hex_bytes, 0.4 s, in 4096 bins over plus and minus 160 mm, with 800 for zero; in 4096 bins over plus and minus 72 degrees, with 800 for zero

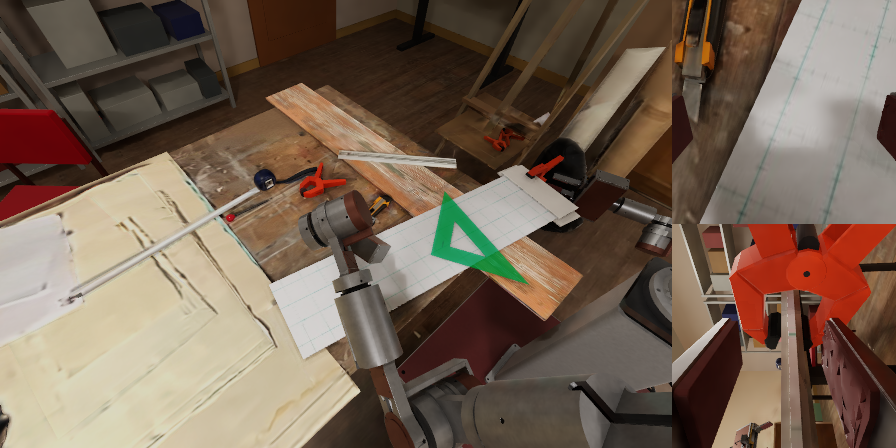R 688 705 709, -84 1 55, 1 100 0, 35. L 86 652 457, 41 77 49, 77 0 -64, 83. Camera 725, 0 79 61, 100 0 0

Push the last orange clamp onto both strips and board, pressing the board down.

8666FB7AB8077FE803001800800800800800800002
